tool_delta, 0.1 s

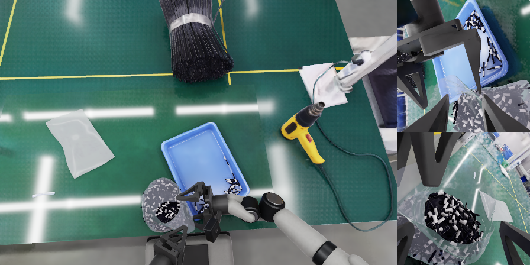R -20 709 -1, -96 26 -11, -26 -64 72, 88. L -20 688 -64, 48 57 67, -4 77 -63, 35. Camera 852, 3 95 32, 100 -3 0

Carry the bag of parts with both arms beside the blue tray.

R501500508500501501502 L502502504499500499502
